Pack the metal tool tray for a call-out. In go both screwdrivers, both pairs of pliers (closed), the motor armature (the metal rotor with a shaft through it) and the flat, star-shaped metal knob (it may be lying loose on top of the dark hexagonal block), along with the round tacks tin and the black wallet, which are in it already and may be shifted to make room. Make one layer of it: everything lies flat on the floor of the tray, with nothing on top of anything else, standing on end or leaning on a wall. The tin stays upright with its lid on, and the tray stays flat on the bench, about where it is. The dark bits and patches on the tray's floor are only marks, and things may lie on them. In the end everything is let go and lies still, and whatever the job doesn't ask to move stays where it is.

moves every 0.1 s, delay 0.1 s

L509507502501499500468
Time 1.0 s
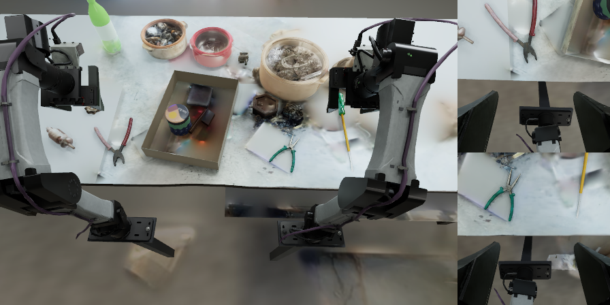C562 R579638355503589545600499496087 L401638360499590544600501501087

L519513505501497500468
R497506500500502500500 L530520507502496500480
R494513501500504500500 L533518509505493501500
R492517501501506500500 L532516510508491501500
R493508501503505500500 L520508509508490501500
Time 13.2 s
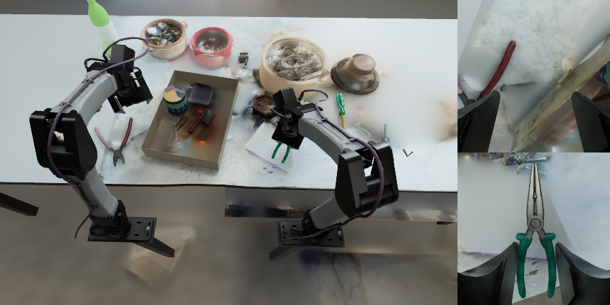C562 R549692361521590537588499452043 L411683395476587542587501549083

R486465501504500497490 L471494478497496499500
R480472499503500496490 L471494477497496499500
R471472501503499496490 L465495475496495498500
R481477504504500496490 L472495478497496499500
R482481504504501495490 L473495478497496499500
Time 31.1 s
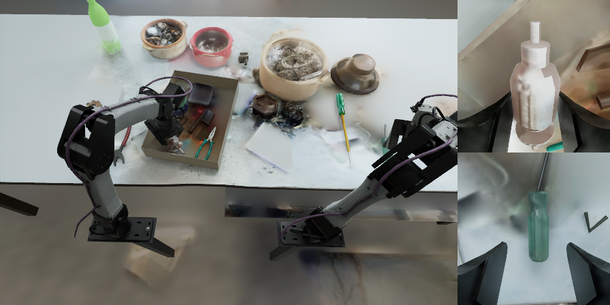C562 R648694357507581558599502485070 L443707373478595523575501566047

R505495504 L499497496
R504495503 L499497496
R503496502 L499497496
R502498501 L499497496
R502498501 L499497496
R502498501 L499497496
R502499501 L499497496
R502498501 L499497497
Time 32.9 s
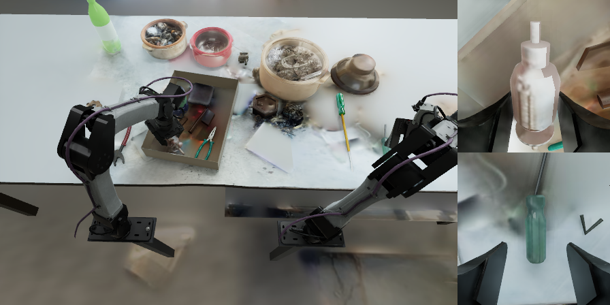C562 R649693358508580559599501485070 L443707373478595523576501565047

L498497498500499500509
L498497498500500500508
L499497498
L499497498
L499497498
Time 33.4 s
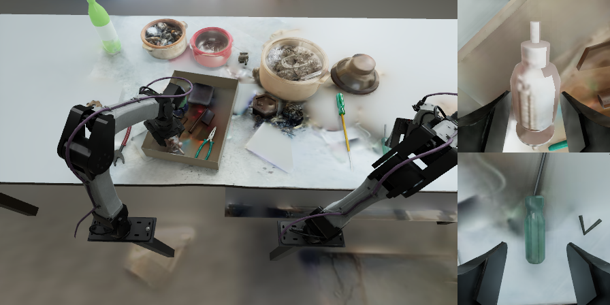C562 R649693358508580559599501485070 L443707373478595523576502565056

R499500500 L499487498
L499476498
L499463498
L499452499
L499449500
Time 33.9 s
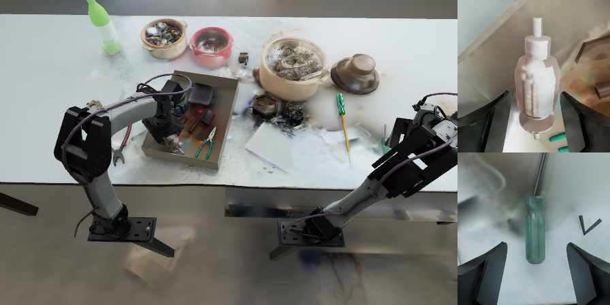C562 R649693358508580559599501484070 L443701373479595524576501565056

L488452495500503502500
L477457491500506503500
L471462489500507504500
R499505499500499500500 L463470492501508505530
R499509498 L458478493501510505530
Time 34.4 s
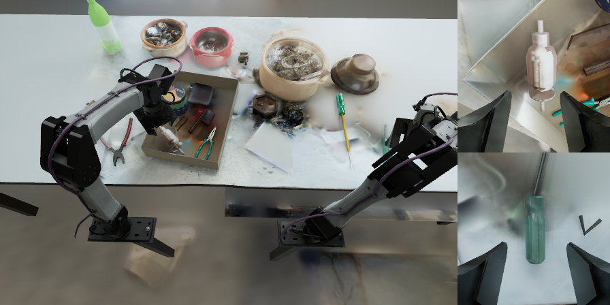C562 R649693358508580559599501484070 L439685373480594529580499561062

R498513498499498500500 L456486493501510505519
R497523496 L453494492501510504500
R495532495 L455499494502511503500
R494536494 L459500498503511502500
R496533495 L461500503505512501500
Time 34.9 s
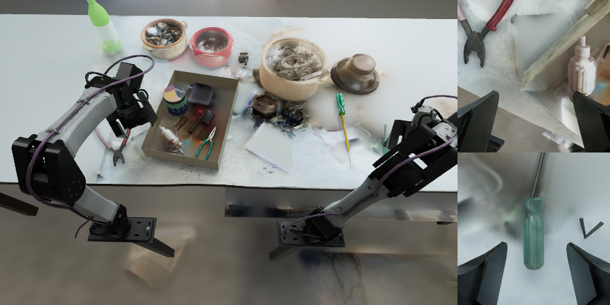C562 R649697358508580560599501484070 L420681367477593530585503553086

R498527496 L461501506507513501500
R499523497 L462502506507513501500
R498519497 L462504507508514501500
R497516497 L464506510509515501500
R496514496 L467508510509515501500
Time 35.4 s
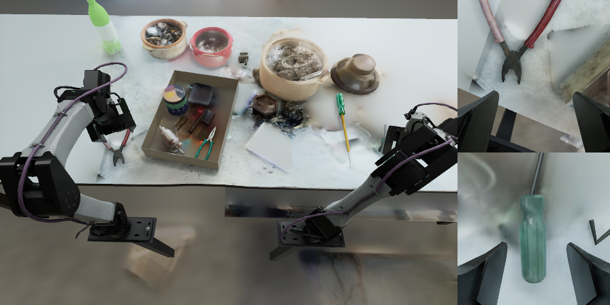C562 R649704358508580559599501484070 L402683364480592534590504544086

R496512496 L477504513509512501500
R495512495 L486506517509510500500
R494512495 L492508519508508500500
R494511495 L493511518507505500500
R493511494498498501500 L493511517507503500500
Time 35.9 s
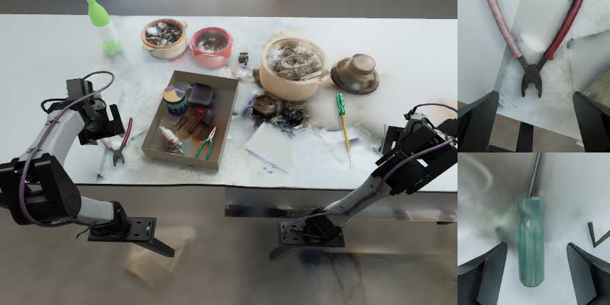C562 R650705359509579560599500484070 L394688364483590539594503534086

R493511494498498501500 L493510517506502499500
R493511494498498501500 L493510516505502499500
R494510495498498501500 L494510516505501499500
R494509495498498501500 L495512514504501499500
R494510495498498501500 L495512513503501499500
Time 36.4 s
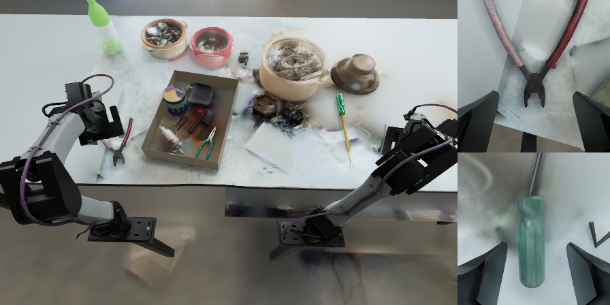C562 R650706359509579560599500484070 L393691366484589542595503532086

R494510495498498501500 L494510513503501499500
R494509495498498501500 L495507513503500499500
R494510495498498501500 L497505511503500499500
R494510495498498501500 L498504511503500499500
R494510495498498501500 L498504510503500499500
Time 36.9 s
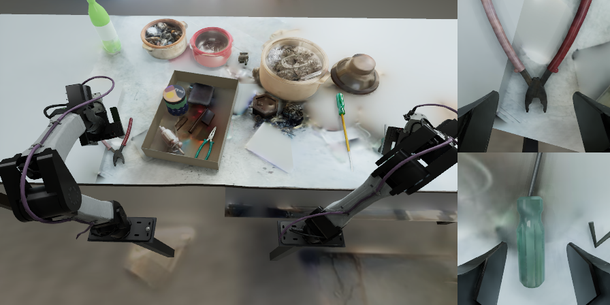C562 R650706359509579560599500484070 L392693367484589542595503531086

R494510494498498501500 L498505510
R493510494498498501500 L498505509
R494508495 L498504509
R496506496 L498504509
R497506497 L498503510
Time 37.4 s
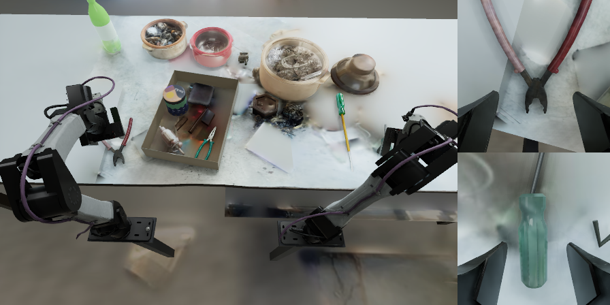C562 R649707358509580560599501485070 L392693366484589543595503531086

R497505497 L498503510
R497505497 L498503510
R496506497 L498503510
R497505497 L498503510
R496505497 L498503508
R496506497 L498501506
R496506497 L499500504
R496505497 L500500502
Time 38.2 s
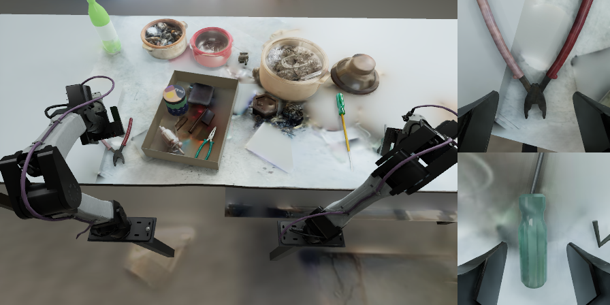C562 R649707358509580560599501485070 L392694368484588544595501531086

R496506497
R496506496
R496506496
R496508496499498501481
R496510497499498501481 L500500500
R496510496499498501460
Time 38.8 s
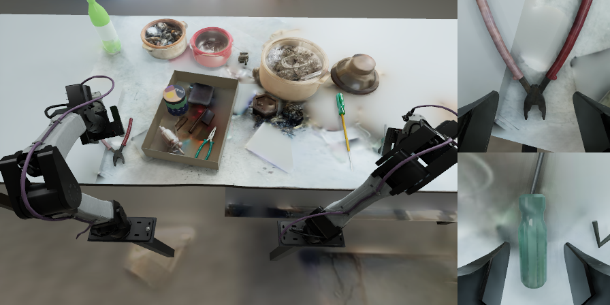C562 R649707358509580560599501485052 L392694369484588545595501531086

R496509496499498501460
R496507496499498501460
R496507496498499500470
R497507496498499500470
R497507496498499500470
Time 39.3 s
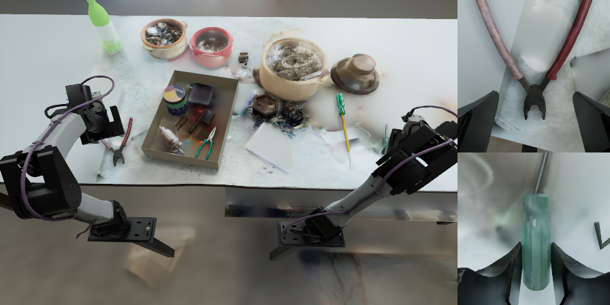C562 R649707358508579560599501485031 L392694369484588545595501531086

R497495496
R496484496
R493470497
R490455498
R489442500
R492446500501499497490
R485446502501499496490
R476449503
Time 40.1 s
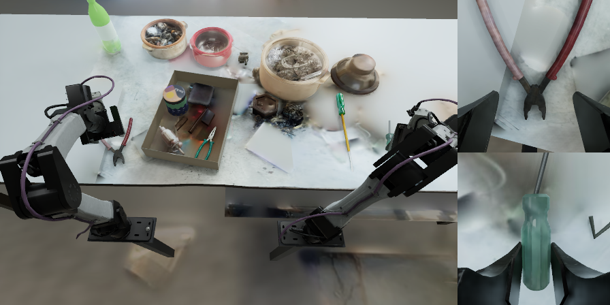C562 R647696358507580560599502486031 L392694369484588545595501531086

R469448503
R477455502
R474460502
R467468502499502498490
R457471504
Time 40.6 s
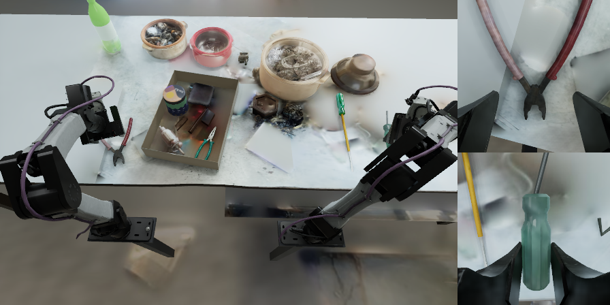C562 R639686361505580560599503488031 L392694369484588545595501531086

R464478500
R464484498498502499490
R462490497498503499490
R456491498498504498490
R466487502500503497490
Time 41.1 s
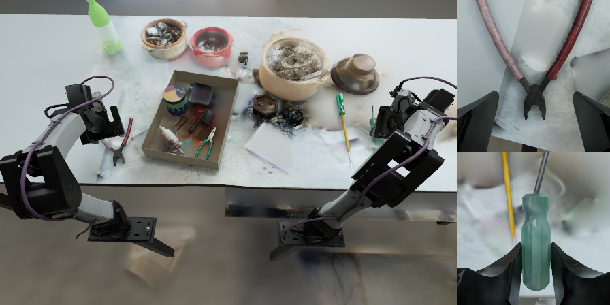C562 R621683363502582558599505490031 L392694369484588545595501531086

R471483505502503495490
R472485505503504495490
R465488504502504495490
R472487504502504496490
R475485506503504495490
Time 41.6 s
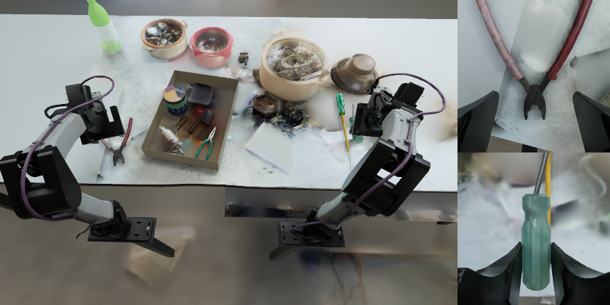C562 R607682366500582557600505492031 L392694369484588545595501531086

R474486506503505495490
R466487506503505495490
R473486505504504495490
R475485505504505495490
R475486506504506495490
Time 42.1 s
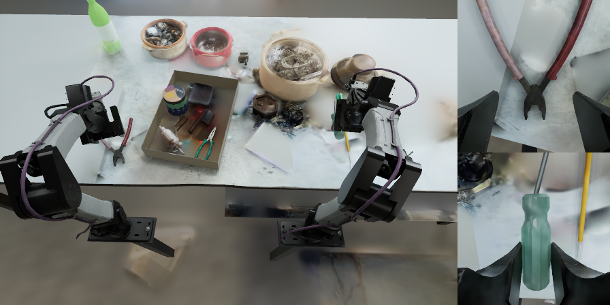C562 R593682369500583556600505494031 L392694369484588545595501531086

R467486508504506495490
R475487506505505496490
R477486506505506496490
R476486506505507496490
R468485508505506495490
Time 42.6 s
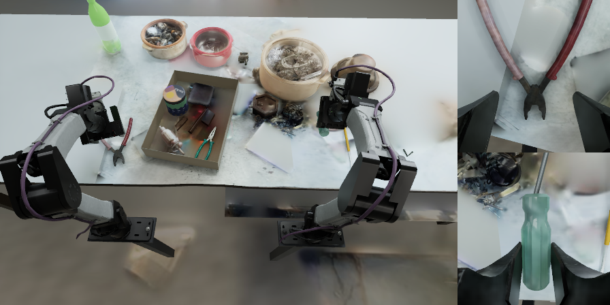C562 R579681372501584555600503492031 L392694369484588545595501531086

R475485507506505496490
R479484508506506496490
R478484510507507496490
R470483513507506496490
R476483513507505496490
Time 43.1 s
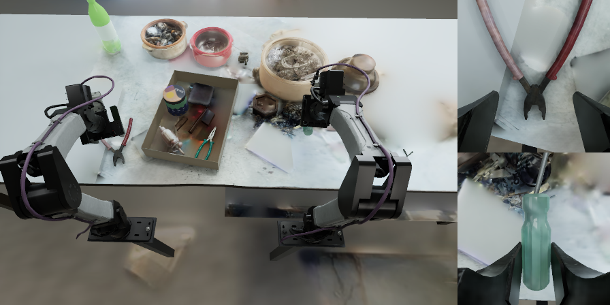C562 R566682373501584554600503494031 L392694369484588545595501531086

R477482516507506497490
R476484517506507496490
R468485518506506496490
R476486514505505497490
R478486512505506497490
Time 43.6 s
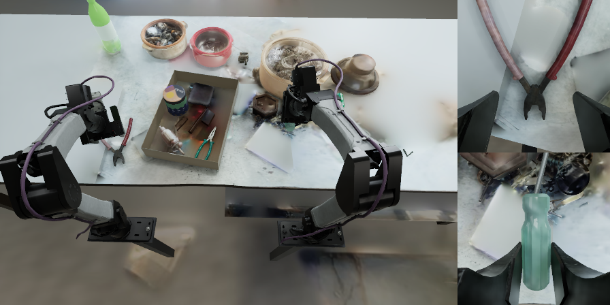C562 R550680377500583555600502496031 L392694369484588545595501531086

R476486513505507497490
R468486514505507496490
R475488509504505497490
R478489508503506497490
R477488509503507496490
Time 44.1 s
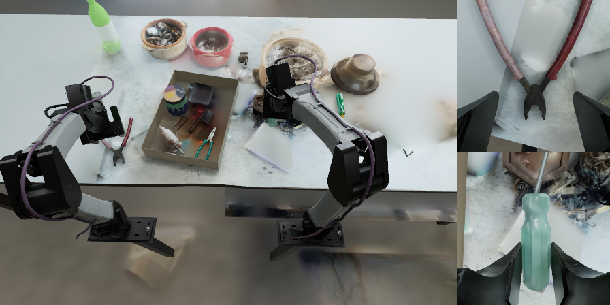C562 R536680380500582557600503496031 L392694369484588545595501531086

R470487512504506496490
R476489508503505496490
R478490506503505496490 L499505501
R477489508503506496490 L499509501500498499500
R470489511504506496490 L499513502
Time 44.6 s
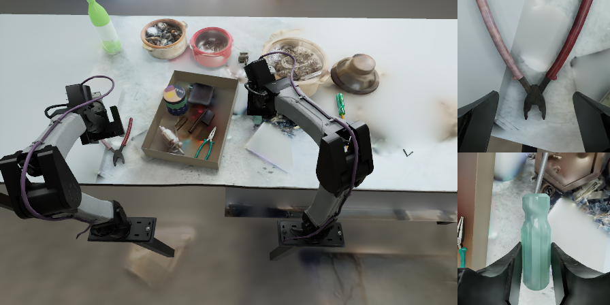C562 R523679384500582557600503495031 L391694369485588544595501531086

R477490507503505496490 L499510502
R477491506503505496490 L499513504502498499500
R478490507503506495490 L499517506503498500500
R470489511503506495490 L499523506503498500500
R478490506503505496490 L499517506503498500500
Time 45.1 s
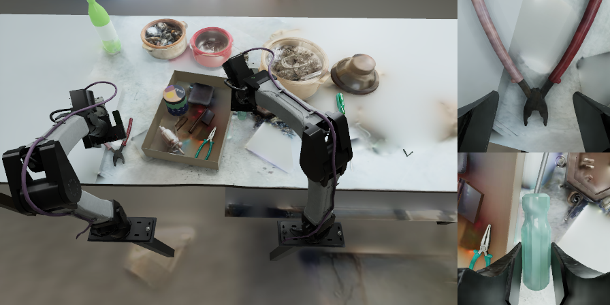C562 R507678389501582557600503495031 L392702367485590541595501532086

R478492504502504496490 L498512508504498500500
R479492504502505495490 L498509510505499501500
R470490509503505495490 L498512508504499501500
R479492505503504495490 L499510506503499500500
R480496502502504494490 L499506506503499500500
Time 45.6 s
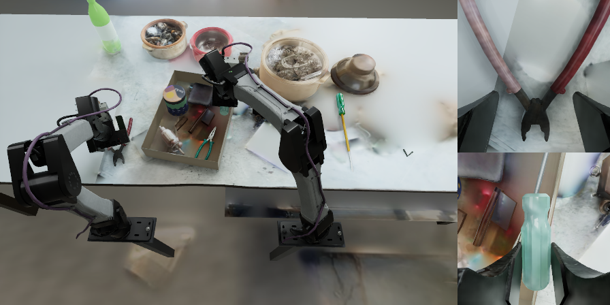C562 R492677392499582558600505495031 L391708367485590541595501532086

R481497504502505493490 L498503507504499500500
R475496509503505494490 L499503505504499500500
R483499503502504494490 L499504504
R495508499501504493490 L500502504
R505512499501504492490 L499500504502500501500
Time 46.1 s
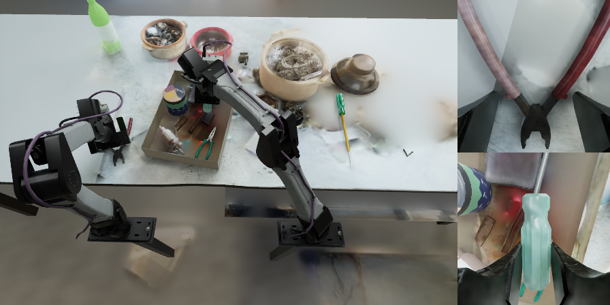C562 R480679395498581558600505495031 L391709368485589543595500532086

R506511505502505494490 L499500504
R504511507503504494490 L499500503
R503508507504504495490 L499499503
R502504508505504496490 L499499503
R502499508506504497490 L499499503
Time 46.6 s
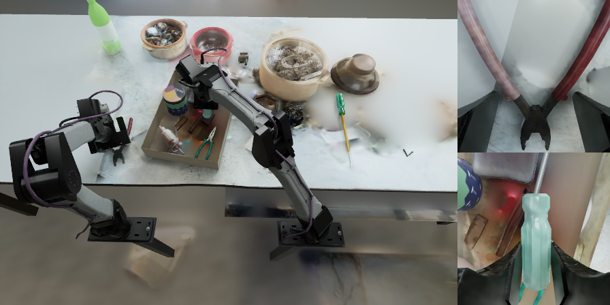C562 R480686395502584554600501495031 L391709368485589543595500532086

R501499509506504497490 L499499503
R500501510506503497490 L499499503
R499503510506503497490 L499499503501501501500
R500499509506503497490 L499499502
R501494508507503498490
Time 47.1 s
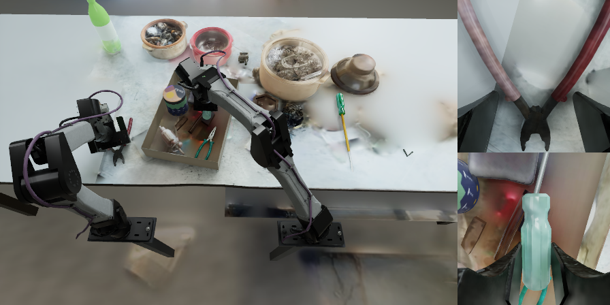C562 R479690395503584554600500494031 L391709369485589544595500532086

R501491508507503498490
R502490508507503498490
R503491506506503497490
R503491506506503497490
R503491506506503497490
R503491506506503497490
R503491506506503497490
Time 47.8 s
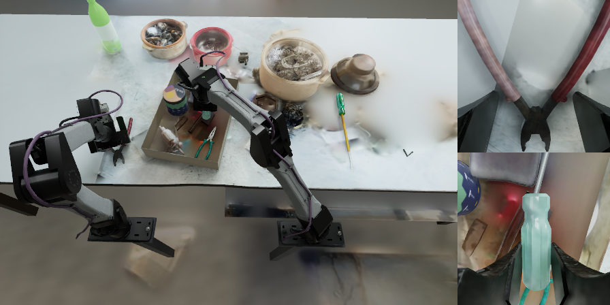C562 R479689396502584555600501494031 L391709369485588544595500532086

R503492505505503497490
R502496503504502498490
R502499501502502498490
R503501499
R503501499
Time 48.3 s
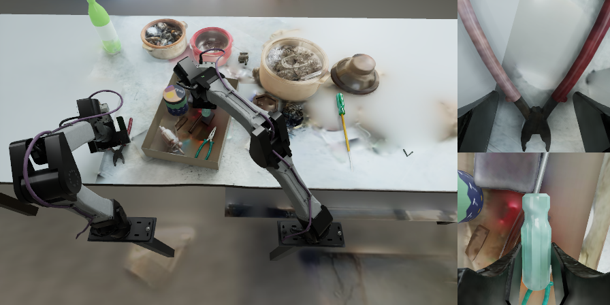C562 R479687398505581559600500492031 L391709369485588544595501532086

R502502499
R502502499
R502502499
R502502499
R502502499
R502502499
R502502499
R501501500500500499490 L500500501500500500460
R500499501500500500490 L500500500500500500460
R503503496 L500500500500500500460
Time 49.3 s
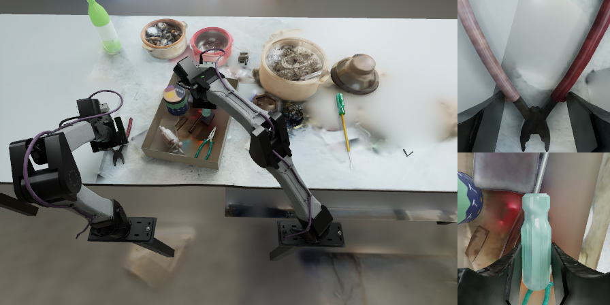C562 R479687398505581559600500492031 L391709369485588544595500532059

R508507491501501499490 L501501500500500500460
R510519487 L501500500500500500460
R507514489504501501490 L501500500500500500463
R499501498508501505490 L501501500500500500463
R495493505510501507490 L501501500500500500463
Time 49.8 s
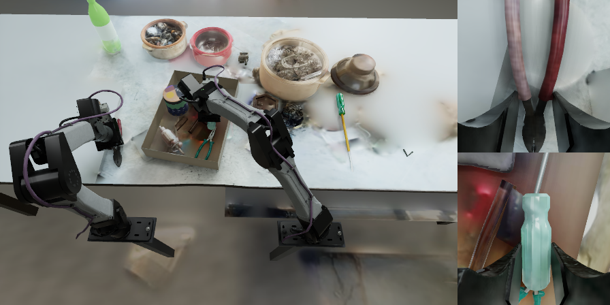C562 R483705392511584553599492492031 L391709369484588544595501532038

R494487508509501507490
R497490506507501506490
R499493503505501504490
R501495501504501503490
R502494499503501502490
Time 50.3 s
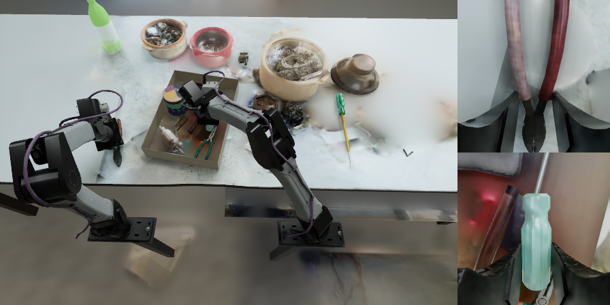C562 R481707394508581558600497491031 L391709369484588544595501532038

R503496498
R504499496
R503500497
R501501498499500501490
R499502500
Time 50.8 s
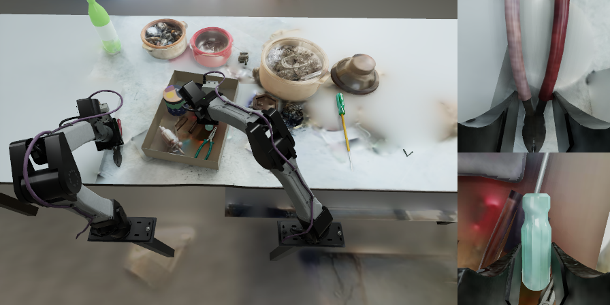C562 R481707395507579560600499490031 L391709369484588544595501532038

R499503500
R499502500
R499502500
R500502500
R500502499
R500502499
